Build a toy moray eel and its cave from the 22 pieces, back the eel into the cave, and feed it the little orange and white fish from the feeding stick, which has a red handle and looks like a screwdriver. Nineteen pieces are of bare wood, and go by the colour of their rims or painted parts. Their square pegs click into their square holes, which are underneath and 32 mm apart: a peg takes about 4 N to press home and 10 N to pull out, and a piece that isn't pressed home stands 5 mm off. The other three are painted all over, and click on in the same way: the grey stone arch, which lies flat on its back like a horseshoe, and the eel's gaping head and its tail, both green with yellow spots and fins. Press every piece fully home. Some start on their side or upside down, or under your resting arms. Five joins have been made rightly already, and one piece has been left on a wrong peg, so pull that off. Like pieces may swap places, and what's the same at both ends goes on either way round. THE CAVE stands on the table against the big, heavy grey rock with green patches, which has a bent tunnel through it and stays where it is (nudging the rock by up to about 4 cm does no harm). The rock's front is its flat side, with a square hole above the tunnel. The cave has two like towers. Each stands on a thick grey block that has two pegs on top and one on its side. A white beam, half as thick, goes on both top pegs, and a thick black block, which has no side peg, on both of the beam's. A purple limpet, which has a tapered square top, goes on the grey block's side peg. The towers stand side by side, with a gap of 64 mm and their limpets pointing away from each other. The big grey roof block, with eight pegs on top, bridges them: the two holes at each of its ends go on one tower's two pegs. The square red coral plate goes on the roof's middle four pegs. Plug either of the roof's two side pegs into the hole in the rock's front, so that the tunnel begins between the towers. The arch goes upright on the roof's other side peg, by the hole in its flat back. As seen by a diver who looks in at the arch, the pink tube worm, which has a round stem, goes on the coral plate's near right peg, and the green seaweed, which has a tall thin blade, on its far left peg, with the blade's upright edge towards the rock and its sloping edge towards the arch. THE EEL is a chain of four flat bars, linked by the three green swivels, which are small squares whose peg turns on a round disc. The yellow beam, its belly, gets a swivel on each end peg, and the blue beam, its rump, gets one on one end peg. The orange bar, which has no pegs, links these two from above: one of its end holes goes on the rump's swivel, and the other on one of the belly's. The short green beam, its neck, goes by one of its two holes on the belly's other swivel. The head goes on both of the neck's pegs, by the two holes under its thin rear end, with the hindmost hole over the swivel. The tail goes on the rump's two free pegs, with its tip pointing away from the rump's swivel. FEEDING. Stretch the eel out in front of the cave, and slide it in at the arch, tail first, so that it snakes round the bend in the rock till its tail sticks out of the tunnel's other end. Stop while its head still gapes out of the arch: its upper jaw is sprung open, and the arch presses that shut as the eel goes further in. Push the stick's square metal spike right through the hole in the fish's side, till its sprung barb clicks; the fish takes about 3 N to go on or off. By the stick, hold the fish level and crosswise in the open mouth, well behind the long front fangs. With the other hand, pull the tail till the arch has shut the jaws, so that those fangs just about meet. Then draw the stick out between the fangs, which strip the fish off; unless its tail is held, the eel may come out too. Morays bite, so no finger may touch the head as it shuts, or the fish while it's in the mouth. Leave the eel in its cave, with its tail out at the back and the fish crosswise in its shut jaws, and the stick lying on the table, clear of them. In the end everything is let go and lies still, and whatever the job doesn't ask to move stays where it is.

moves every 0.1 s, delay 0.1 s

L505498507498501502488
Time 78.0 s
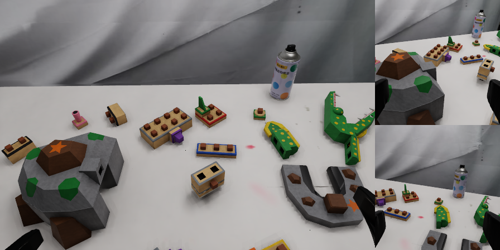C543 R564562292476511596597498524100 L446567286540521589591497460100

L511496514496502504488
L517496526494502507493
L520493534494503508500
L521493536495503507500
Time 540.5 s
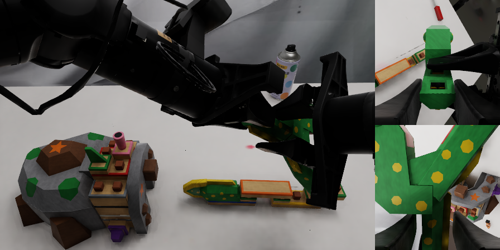C543 R528554308442559555475552418036 L524548306575563520562443446032

hold
R505496495
R511491491
R516487485
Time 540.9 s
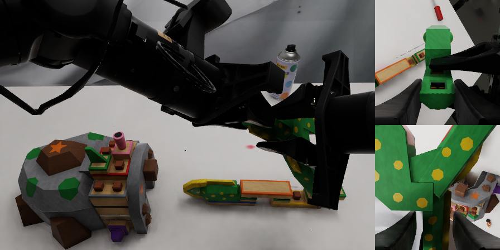C543 R528553308441559556474552418036 L524548306575563520562443446032

R519483481
R516485483
R512489487
R507495493
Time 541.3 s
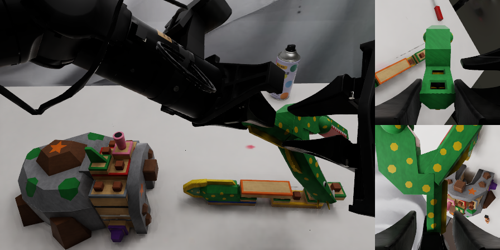C543 R534547303442559556474552419036 L524548306575563520562443446032

R502498496
R500499498
hold
hold
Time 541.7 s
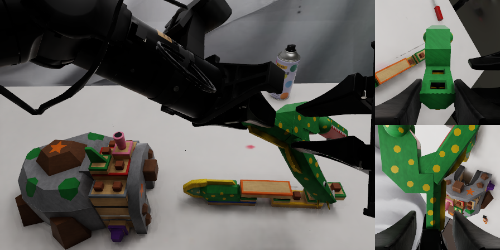C543 R535547302442559556475552418036 L524548306575563520562443446032

R499500498502496496517 L500501501494497499490
R499500497505493492517 L499502501489494498490
R499500496509489488508 L500502501483490497490
R499502496512486485500 L500502502479487497490
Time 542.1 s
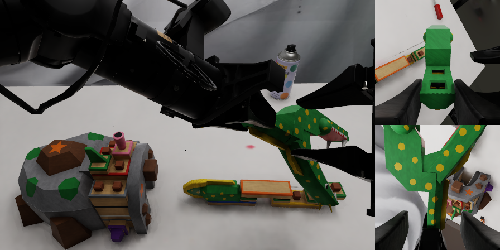C543 R535546301442560555480555419053 L524548306575564519563440451032

R499502495513485484500 L500503503477486497490
R499501495513484484500 L500503503477486496490
R499501496513485484500 L500503502477487496490
R499501496514484483500 L500503502477487497490
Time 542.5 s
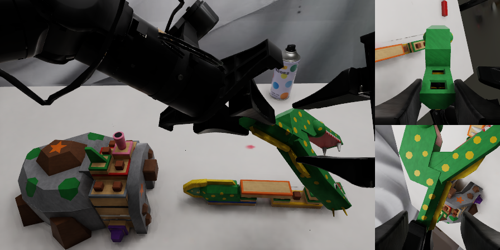C543 R535546300443561555502567426053 L524548306574565515567430476032

R499501496514484483500 L500502502477487497490
R500500497514484483500 L500502502477486497490
R500500497514485484500 L500502502476486497490
R500500496514485484500 L500502502476487497490
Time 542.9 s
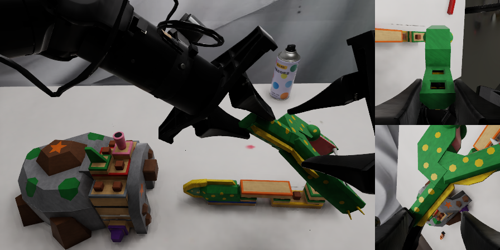C543 R534547299444563554525575439053 L524549307574566511566425503032

R500500496514484484500 L500501502476487498490
R500500497515484484500 L500501502476487498490
R500500497515484483500 L500501501476487498490
R500500497514484483500 L500501501476487498490
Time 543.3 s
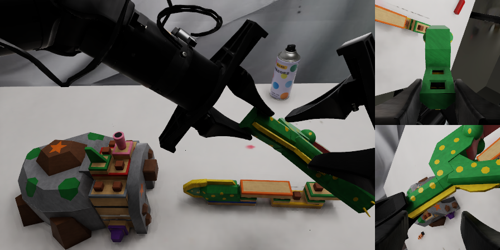C543 R534546297445564554549577460053 L524549307575566505561428534032

R500500498514485484500 L500501501476487498490
R500499498514485484500 L500500501476487498490
R500499498514485484500 L500500501477487498490
R501498499515484484500 L500500501477487499490
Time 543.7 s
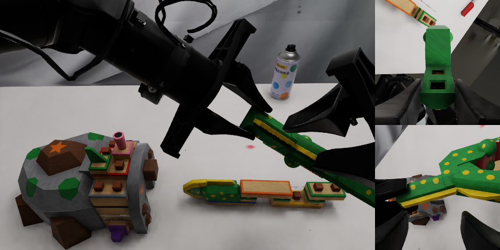C543 R534547296446565554565573478053 L524549307576565500554437555032

R501498499515484484500 L500500501480490499490
R500498499515484484500 L500500501483492499490
R500498498515485484500 L500501501489495499490
R501497499515485484500 L500501501494497500490
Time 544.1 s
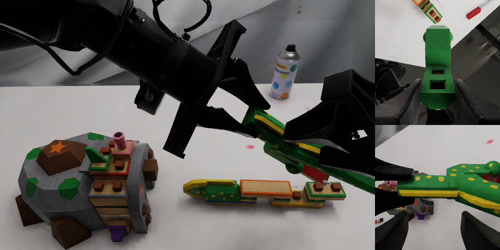C543 R534547295448565555578563500053 L524549308576565496547448572032

R501497500515485484500 L500501501496499500490
R501496500515484484500 L500501501497499500490
R500496500515484484500
R500496499515484483500
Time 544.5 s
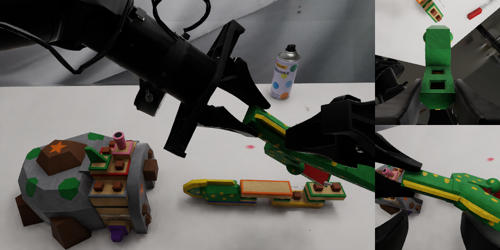C543 R534546295449565556585547523053 L524549308576564496546450573032

R501497499515485483500
R501497500514485484500
R502497500514485484500
R501496500514485484500
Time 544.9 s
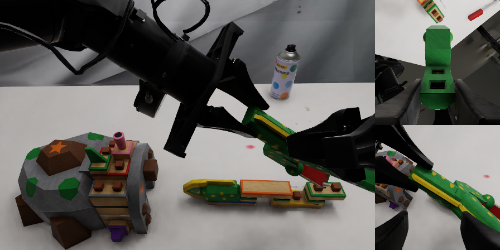C543 R535545294450565557585525546053 L524549308576564495545452575032

R501496500515485484500
R501496500515485484500
R501495500515485483500
R501495501515485483500
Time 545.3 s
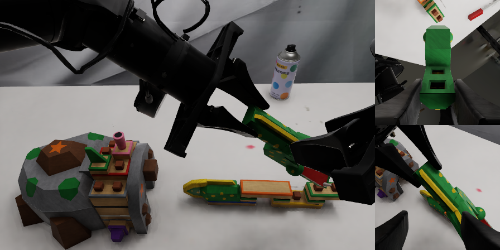C543 R535545294451564559580506560053 L524549308576564495545452575032

R501495501515486484500
R501495501515486484500
R501494501515486484500
R501494501515486484500
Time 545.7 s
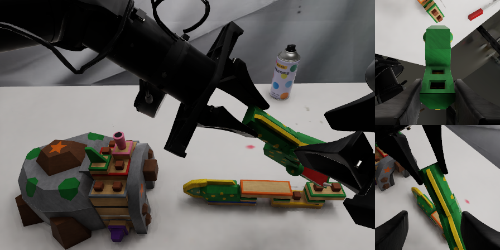C543 R535544294453564561568482571053 L524549308576564495545452575032

R500494502515486484500
R500493502515486484500
R497498507512489487500
R494502510509492491500
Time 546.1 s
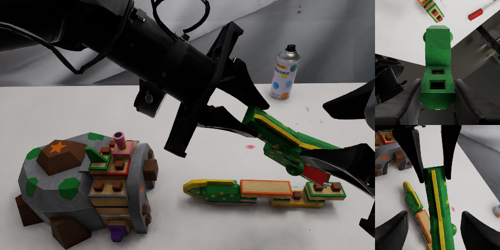C543 R536543294454562563549459576053 L524549308576564495545452575032

R492505511506495495500
R492506511504496497500
R494510510502498497500
R495511509
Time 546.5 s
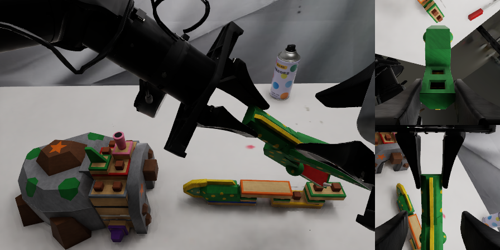C543 R535542296453559565544452576053 L524549308576564495545452575032

R494511508
R494511508
R494511507
R495509505
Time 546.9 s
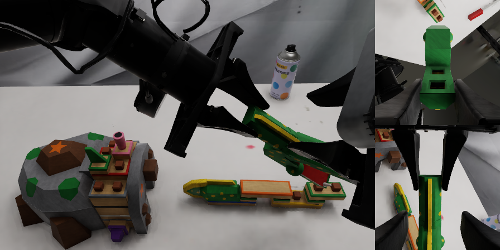C543 R534543298453559566543451576053 L524549308576564495545452575032

R496508504
R497507503
R497507503
R498507502
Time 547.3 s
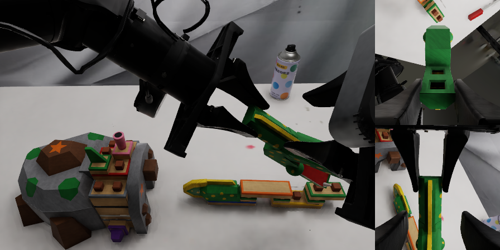C543 R533544299453559566543451576053 L524549308576564495545452575032

R498507502
R498505502
R499503501
hold
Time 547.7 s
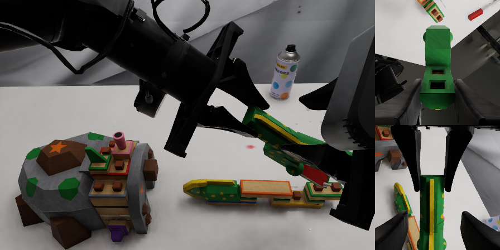C543 R533545299453560565543451576053 L524549308576564495545452575032

hold
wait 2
R497506505
R494512509
R494511508
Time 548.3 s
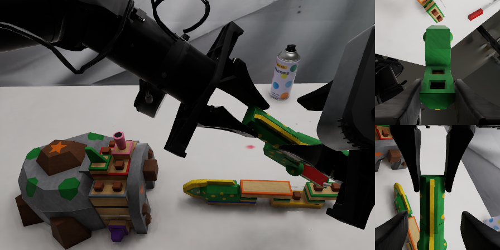C543 R532547301453560565543451576053 L524549308576564495545452575032

R494510508
R495508508
R495507508
R495506507
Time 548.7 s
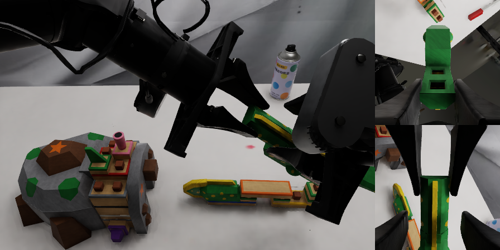C543 R530551303453560565543451576053 L524549308576564495545452575032

R497504505
R497504505
R497503505
R496504505
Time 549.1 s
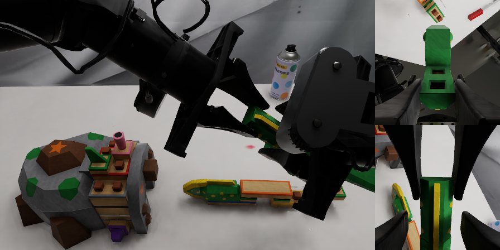C543 R529553305453561564542452577053 L524549308576564495545452575032

R497504504
R499502503500500500491
R500500502500500501491
hold
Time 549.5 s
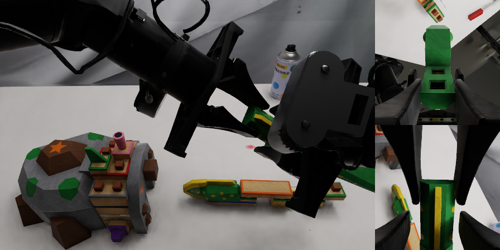C543 R528554306453561564542452577047 L524549308576564495545452575032

hold
hold
hold
R500500500500500500492
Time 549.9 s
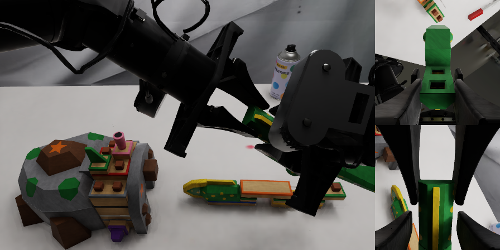C543 R528554306453561564542452577045 L524549308576564495545452575032

R500500500500500500492
hold
hold
hold
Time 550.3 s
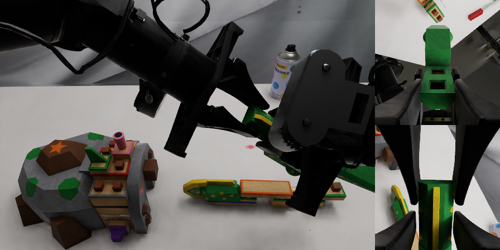C543 R528554306453561564542452577037 L524549308576564495545452575032

hold
R500500500500500500482
R500500500500500500482
R500500499500500500488
R500500499500500500488
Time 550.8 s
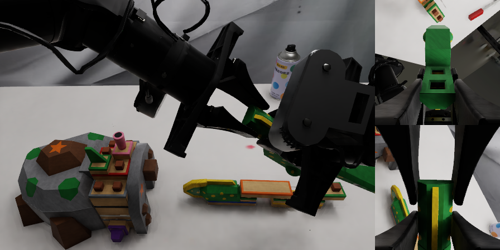C543 R528554306453561564543452577032 L524549308576564495546452575032

R500500499500500500488
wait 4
R501500500499500500514
R501500500499500500506
hold
hold
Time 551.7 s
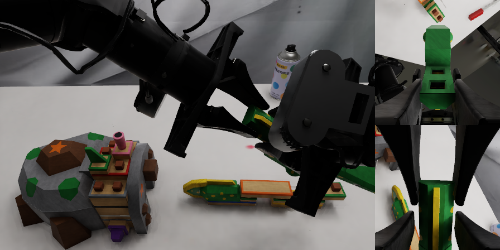C543 R528554306453561564543452577039 L524549308576564495546452575032

hold
hold
hold
R500497499
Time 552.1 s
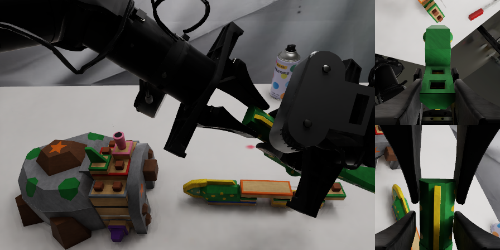C543 R528554306453561563542452577037 L524549308576564495546452575032

R499495498
R499495498
R499495499
R499494500
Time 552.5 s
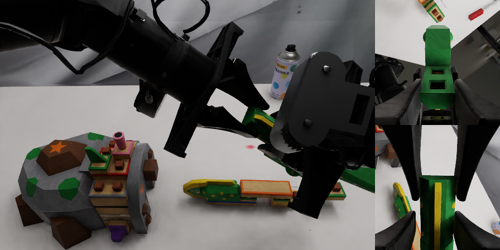C543 R528555306454562563543453578037 L524549308576564495546452575032

R498494500
R498494500
R499495500502499501482
R499497500501500501482
R499498500501500500488
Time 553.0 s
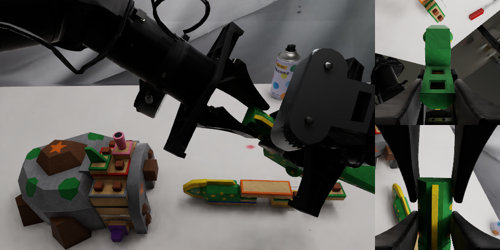C543 R528554306453562563543453577032 L524549308576564495546452575032

R499498500501500500488
R499498500501500500488
hold
hold
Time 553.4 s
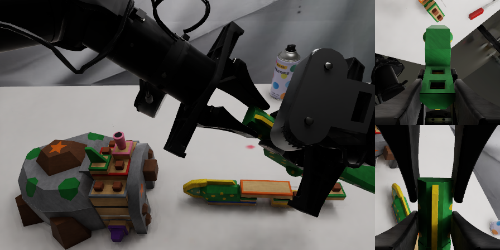C543 R528554306454562564543453577032 L524549308576564495546452574032

hold
hold
L500500500500500500514
L500500500500500500514
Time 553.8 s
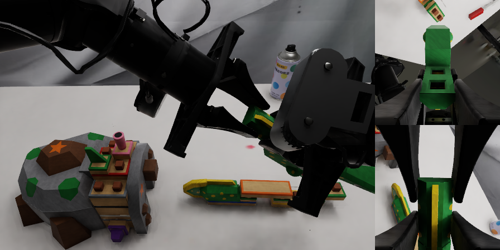C543 R528554306454562564543452577032 L524549308576564495546451574034

L500500500500500500509
hold
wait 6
L493496499
L487490500
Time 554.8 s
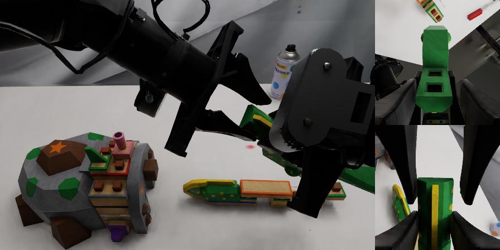C543 R528554306453561564542452577032 L524549308577564496545451575044

L478484500
L473480499
L477482499
L482487499
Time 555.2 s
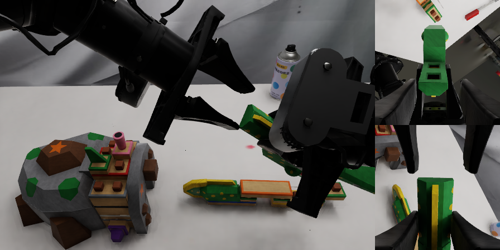C543 R528554306453561564542452577032 L517543309577563496544451575044

L490494499
L494498499
L497500499
L498500499
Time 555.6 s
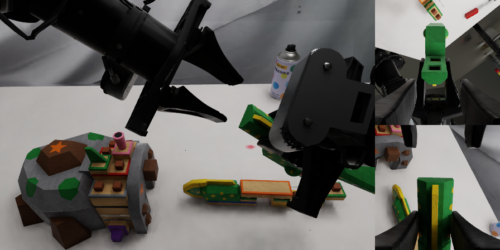C543 R528554306453561564542452577032 L515541309577563495544452575044

L498500499
L498500499
hold
hold
hold
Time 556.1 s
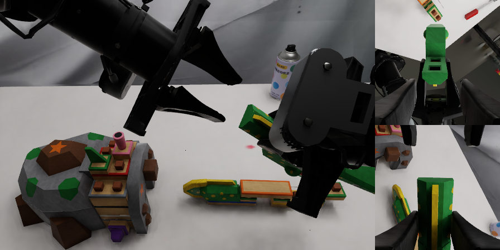C543 R528554306453561564542452577032 L514541309577564495545451575044

hold
R506504505498501496490
R513507511496502491490
R521515516493502485490
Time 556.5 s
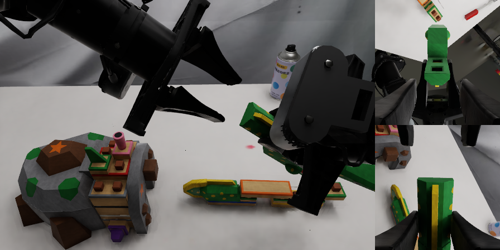C543 R529553307454561565542451576032 L514541309577564495545451575044

R526525517489502481490
R530532515486502479490
R532534513485501479490
R534534510483500480490
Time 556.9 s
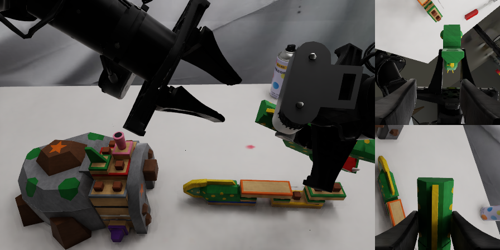C543 R537557313469573560533449579032 L514541309577564495545451575044

R534535508482499481490
R535535504480498483490
R535536501479497484490
R535536497478496487490
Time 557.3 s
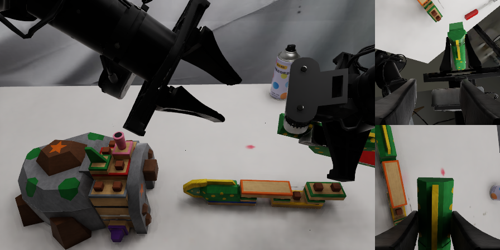C543 R548566318486587547522456587032 L514541309577564495545451575044

R535536495477496488490
R523527493483497493490
R523527491482496494490
R526529490480496495490
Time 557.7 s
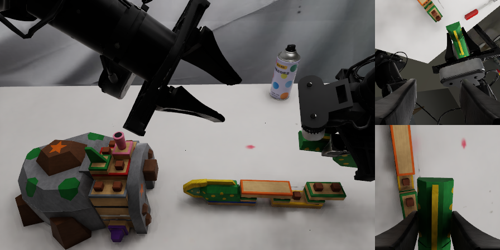C543 R558575319495595530514470595032 L514541309577564495545451575044

R520524490483497496490
R521526487481496498490
R522527487480496499490
R518524487482496500490
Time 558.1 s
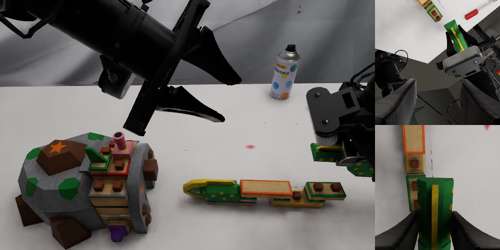C543 R566581318499599516508484598032 L514541309577564495545451575044

R510526487485497500490
R504525488488498501490
R502525489490499501490
R501520489491500501490
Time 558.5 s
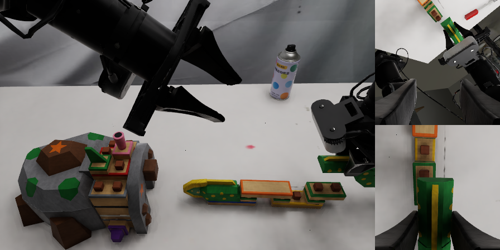C543 R570587318500600504504496600032 L514541309577564495545451575044

R498519489493501501490
R496518490494501502490
R495518490495501502490
R494517490495501501490
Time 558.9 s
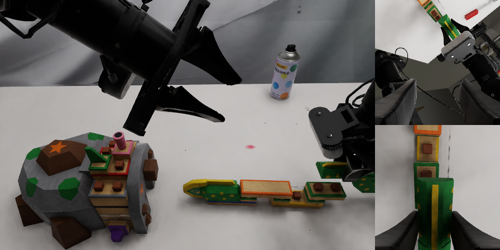C543 R570592317499600502503498600032 L514541309577564495545451575044

R494516490494501501490
R495516489494501501490
R496517489494501501490
R496515488495501501490
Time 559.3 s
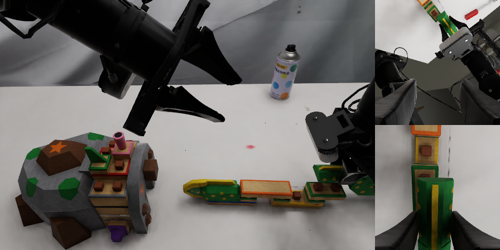C543 R570594318499600502503498600032 L514541309577564495545451575044

R496512489495501501490
R496509488495501501490
R496508489494501501490
R496508488494501501490
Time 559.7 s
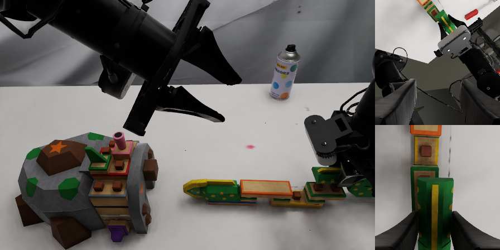C543 R570595318499600502503498600032 L514541309577564495545451575044

R496508488494501501490
R497507490495501501490
R498504493497501500490
R499502495
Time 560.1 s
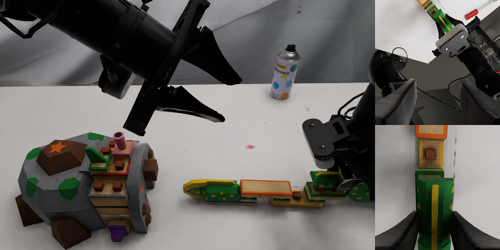C543 R569597316498600499504501600032 L514541309577564495545451575044

R500501497
R501500498
hold
hold
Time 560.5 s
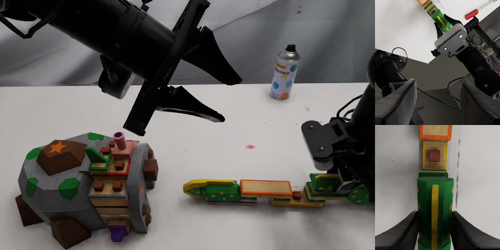C543 R569597315499600498504502600032 L514541309577564495545451575044

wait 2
R500501500
R500501499
R500502499
R499502499
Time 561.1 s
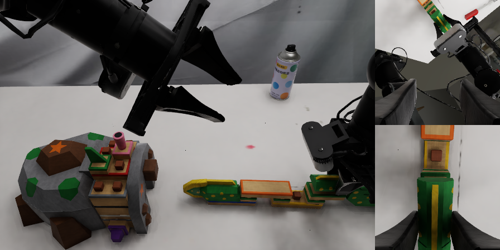C543 R569597315499600498504502600032 L514541309577564495545451575044

hold
R499500502
R499500503
R499499503
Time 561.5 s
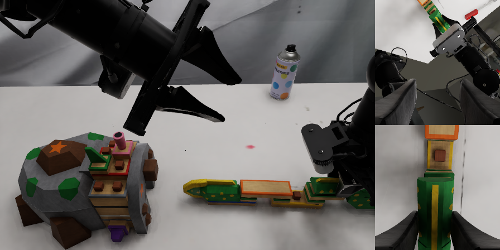C543 R568598314499600497504503600032 L514541309577564495545451575044

R499499502
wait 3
R500500502
R500500503
R500500503
R500499504
R500499504
R500499505
R500499505
R500500505
R500500504
R500500504
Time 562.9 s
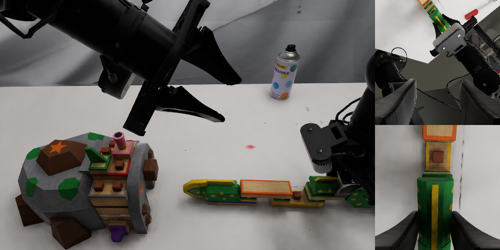C543 R568598315499600497504503600032 L514541309577564495545451575044

R500499503
R500499502
hold
hold
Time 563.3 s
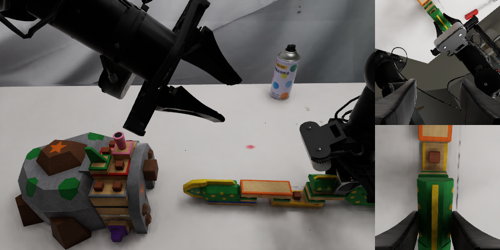C543 R568598316499600498504502600032 L514541309577564495545451575044

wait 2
R500501499
R500502499
R500503498
R500503497498500500490
R500504497
R500504496
R500503498
R500503498
